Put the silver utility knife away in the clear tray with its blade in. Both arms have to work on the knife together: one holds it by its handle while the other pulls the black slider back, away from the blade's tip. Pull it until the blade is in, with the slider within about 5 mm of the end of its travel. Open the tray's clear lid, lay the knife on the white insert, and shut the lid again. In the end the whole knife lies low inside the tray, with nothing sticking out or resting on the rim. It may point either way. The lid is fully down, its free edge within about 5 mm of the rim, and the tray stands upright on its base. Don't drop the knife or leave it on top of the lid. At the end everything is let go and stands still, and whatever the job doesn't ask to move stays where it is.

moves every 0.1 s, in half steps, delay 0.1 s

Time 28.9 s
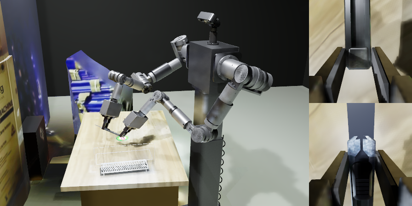C520 R427695672466589469537543582021e485658761 L453699658434575491539544581021e558678619

L500500500498500499480
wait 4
R501500498500500500516
R500500500500500500516
R500500500500500500508
hold
hold
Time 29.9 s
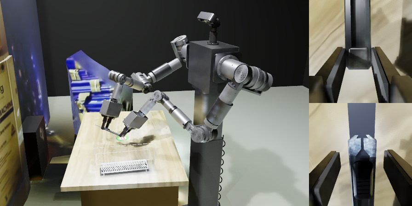C520 R427695672466589469538543582036e485658761 L453699658434575491539544581021e558678619

hold
R505490504
R507476509
R501470515498498499500
R494468517
R486472521501500498464e501498496
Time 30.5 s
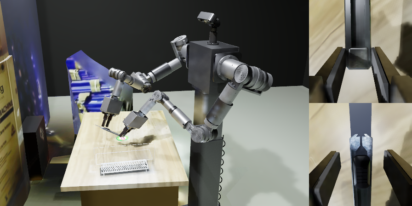C520 R427690674467589469538543582036e485658762 L453699658434575491539544581020e558678619

R480476520500500500464e505498491
R494488506498500499484
hold
hold
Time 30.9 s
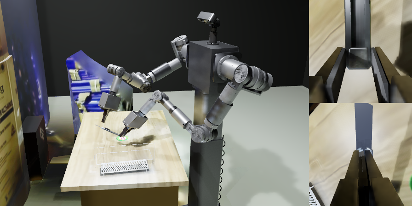C520 R425686677467589468538543582000e484657761 L453699658434575491539544581020e558678619

hold
R496512499498502499500
R493522495
R493528495501502498500
R495524496
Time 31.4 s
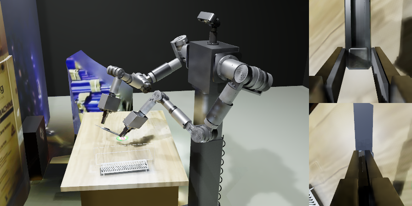C520 R424688676467589468539544581000e485658761 L453699658434575491539544581020e558678619

R496518494e516508486
R496516494e517508487
R503512491
R504506495
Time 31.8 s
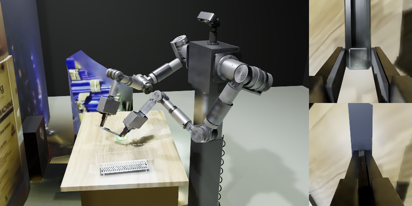C520 R423692675467589468539543581000e487659759 L453699658434575491539544581020e558678619

R513504492
R521504488
R526504486
R527504484
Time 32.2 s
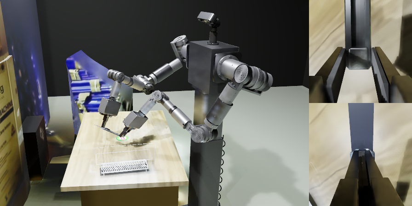C520 R425693673467589468539543581000e489660758 L453699658435575491539544581021e558678619

R527506484e523510485
R527504484e523510485
R520504486
R517504489
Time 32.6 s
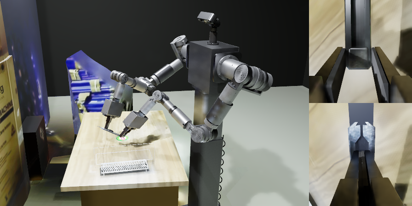C520 R430694671467589469539543581000e492661756 L453700658435575491539544581021e558678619

R522504487
R527504484
R526504486
R526504486
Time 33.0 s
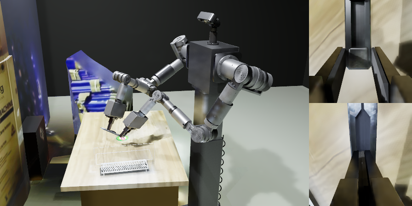C520 R434695668467589469539543581000e494662754 L453700658435575491539544581021e558678619

R527504484
R517504489
R511502493
R510502495
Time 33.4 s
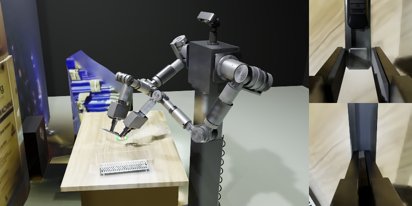C520 R438696666467589469539543581000e496663753 L453700658435575491539544581021e558678619

R508502495
R505500498
hold
hold
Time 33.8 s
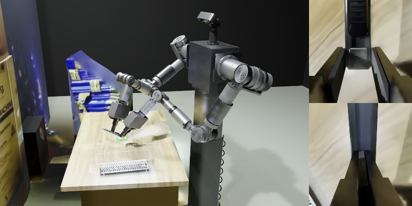C520 R439696665467589469539543581000e497663753 L453700658435575491539544581021e558678619

R497494503
R494488506
R499468508
R505452510
R502438513e476478502
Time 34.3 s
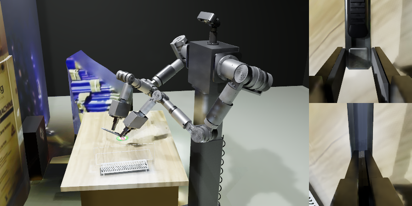C520 R440692667468589469539542582000e496663753 L453700658435575491539544581020e558678619

R500430517e471474502
R499446527499502502540
R501462532497502501540
R502474530500500500540
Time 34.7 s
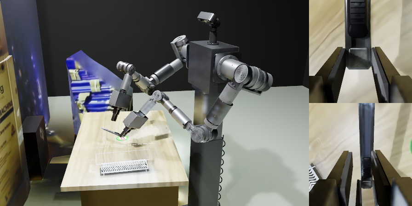C520 R441680671467589469539543581027e492659753 L453700658435575491539544581020e558678619

R502478529500500500540
R501484520499500502528
R500490513499500502507
R500496506
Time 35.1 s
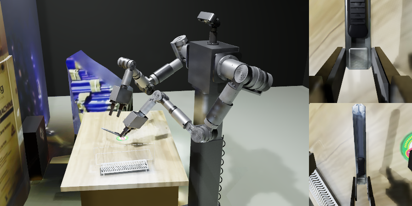C520 R441676676467589468540544581079e490659756 L453700658435575491539544581020e558678619

hold
hold
hold
L504502482503494499490e501500492
L516502433509476493490e498498471
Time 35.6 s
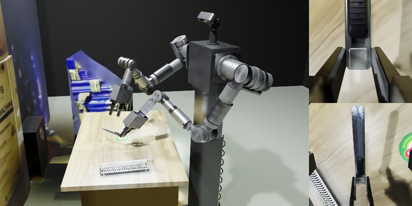C520 R441675677466589468540544581079e490659756 L453699658435575491539543581020e557678618

L533498380516458485490e493492449
L548490339519444483490e490486426
L559474319519434483490e491480414
L569464325516434485490e493476414
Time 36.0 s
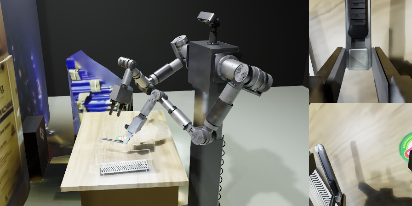C520 R441675677466589468539544581079e490659756 L462699632449584481511529595020e556676608

L569454344514440490490e496474418
L559458379508454495490e498478434
L535470426503472497490e500486458
L512488472502490501490e500494483
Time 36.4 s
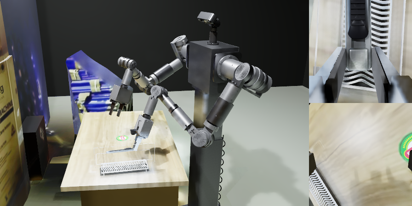C520 R441675677466589468539544581079e490659756 L476691603466589471475521595020e555672594

L503496492
hold
hold
hold
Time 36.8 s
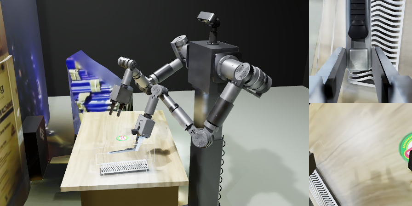C520 R441675677466589468539544581079e490659756 L477690601466589471472520594020e556671592

L501514503
L503524503
L505530504
L505526504499502497490
L504526501
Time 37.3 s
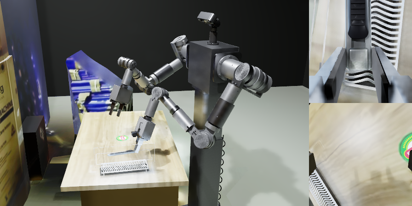C520 R441675677466589468539544581079e490659756 L477693601466589471472520594020e558673592

L502528501
L502530501
L503530499
L503530499
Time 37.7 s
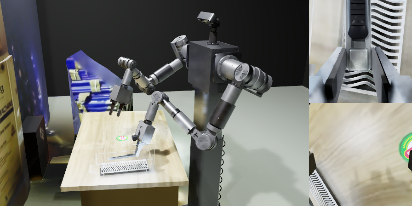C520 R441675677466589468539544581079e490659756 L477699602466589471473520594020e560675592

L503530499
L503530499
L503526499
L502520501
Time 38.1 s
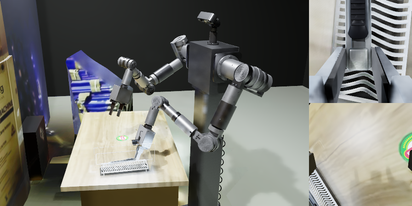C520 R441675677466589468539544581079e490659756 L477705602466589471473520594020e563677591

L500516500
L500510500
L502508501
L500506500
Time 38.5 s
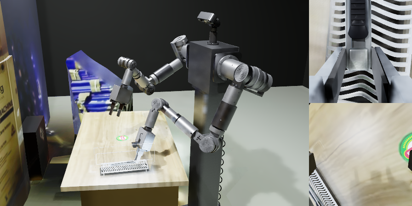C520 R441675677466589468539544581079e490659756 L477708602466590471473520594020e564678591

L501506498
L501504498500500500514
L500502500500500500512
L500500500500500500506
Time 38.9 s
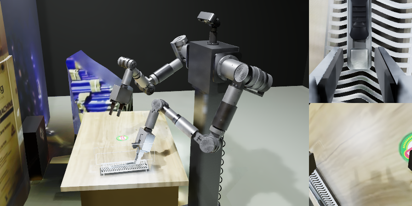C520 R441675677466589468539544581079e490659756 L477709602466590471473520594030e564678591

hold
hold
hold
L500488500
L500476500
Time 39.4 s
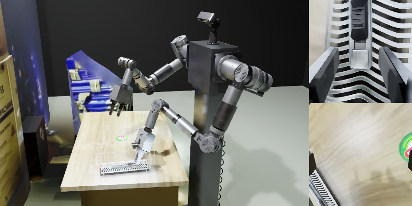C520 R441675677466589468539544581079e490659756 L477709601466590471473520594033e564678591

L499454502
L497438501
L495428502
L496426501
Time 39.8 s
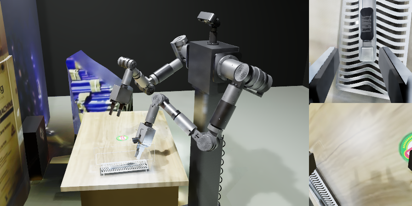C520 R441675677466589468539544581079e490659756 L478700601467590470473521594033e560675591

L487438508
L479452516
L478456520
L479458518
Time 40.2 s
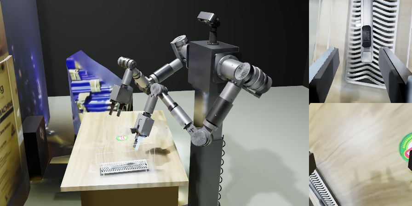C520 R441675677466589468539544581079e490659756 L475688603466589470473521594033e553670593

L486474510
L494490504
hold
hold
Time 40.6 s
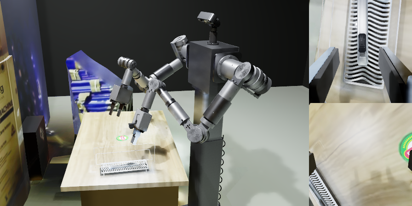C520 R441675677466589468539544581079e490659756 L473683605466589470473521594033e550666594

hold
L489462460490500511500e499492478
L479384388468500529500e500474441
L485368376463498531500e499468432
L494428434481498517500e502480460
L499484485
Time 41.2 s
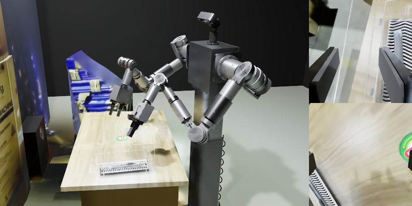C520 R441675677466589468539544581079e490659756 L470664587453576456468532589033e549662587

hold
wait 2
L496510494
L489520490
L490524488
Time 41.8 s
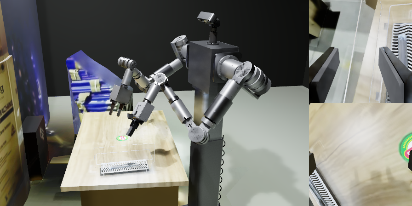C520 R441675677466589468539544581079e490659756 L469664586452575455468533589033e550662585

L495516492
L495514492
L489518490
L488522487
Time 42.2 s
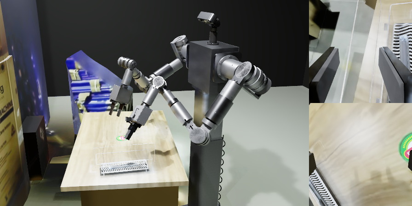C520 R441675677466589468539544581079e490659756 L467668585451575455469533589033e551663584

L488522485
L495514490
L495514492
L487520489
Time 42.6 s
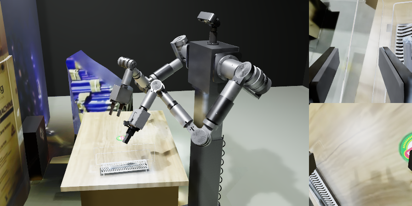C520 R441675677466589468539544581079e490659756 L465671582452575455469533589033e553664583

L488522485
L488524485
L495514492
L500500500495502496500
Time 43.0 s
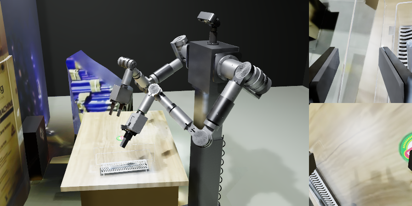C520 R441675677466589468539544581079e490659756 L462675580452575455469533589033e554664582

L500492506491504495500
L496492516492502497500
L493494525492502497500
L494494530493504495500
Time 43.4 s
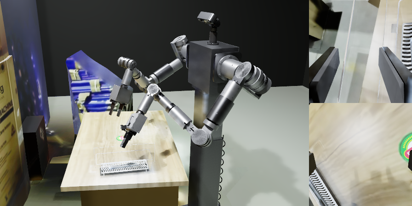C520 R441675677466589468539544581079e490659756 L462675581453574452471539588033e552664583

L494494528492504497500
L495496526492504497500
L494502528493504495500
L494500530492504497500
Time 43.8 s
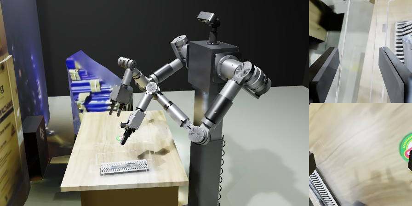C520 R441675677466589468539544581079e490659756 L461675586454573449474544586033e549662586

L494500528492502497500e490506533
L494506528492502497500e493510536
L494512530495504496500
L497514526495504496500
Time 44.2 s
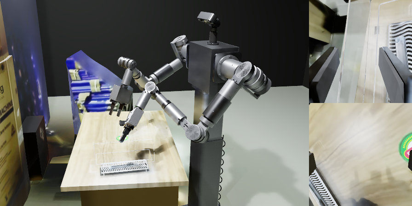C520 R441675677466589468539544581079e490659756 L460675592455571446477549584033e547662592

L497512525492504497500
L496514524492504497500
L496518524493502495500e500514534
L496518524493502495500e504516537
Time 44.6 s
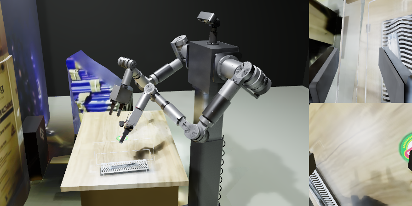C520 R441675677466589468539544581079e490659756 L459678596455569443481555581033e546663595

L497520526495504496500
L498520523492504497500
L497522520492504497500
L498524518493504495500
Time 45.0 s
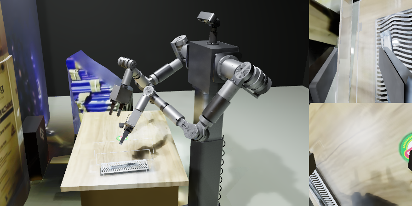C520 R441675677466589468539544581079e490659756 L458682601456567440484560579033e547665601

L498520516492502497500e508516531
L498522516494502498500e512520532
L500530519495504496500
L499528515493504495500
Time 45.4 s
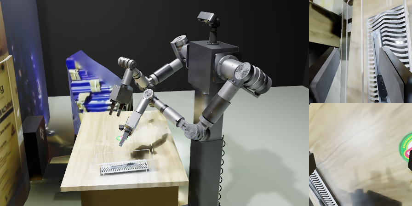C520 R441675677466589468539544581079e490659756 L458686605455565438487564576033e548668606

L500526513492502497500
L498522510494502498500e511514523
L500520506495504496500e513516524
L509514516
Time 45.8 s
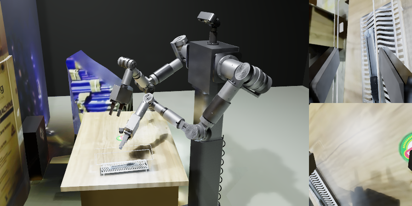C520 R441675677466589468539544581079e490659756 L457691607455562436490568573033e549670608

L515506523
L509500516
L511500517
L516500521e511514527
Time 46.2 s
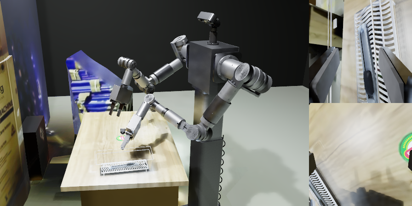C520 R441675677466589468539544581079e490659756 L459692609456562436492569572033e550671611

L511502517e512514526
L510506520
L510500519
L514486516500500500540
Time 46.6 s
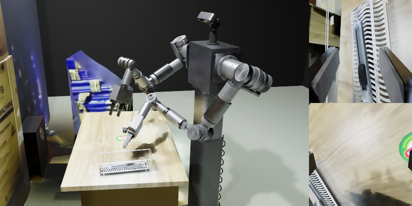C520 R441675677466589468539544581079e490659756 L461692613455562436491569572033e552673615

L515470512500500500540
L515464512499500502528
L516464510501500503507e499500515
L512470509
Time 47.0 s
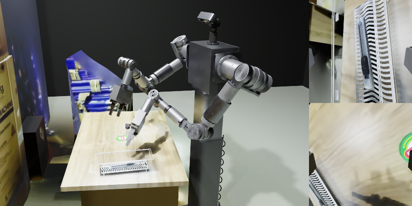C520 R441675677466589468539544581079e490659756 L465687616455562435491569572078e552673617

L510478508
L505486504
L501494503
hold
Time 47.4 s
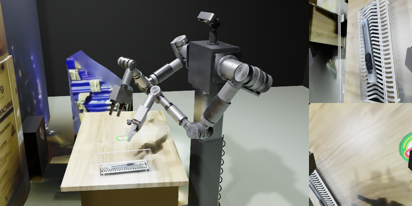C520 R441675677466589468539544581079e490659756 L467683617455562436491568573079e551673618

hold
hold
hold
hold
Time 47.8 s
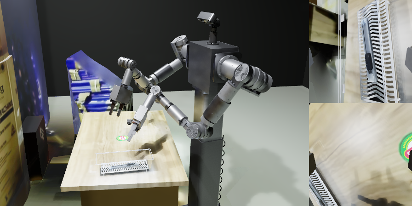C520 R441675677466589468539544581079e490659756 L467683617455562436491568573079e551673618

hold
hold
hold
hold
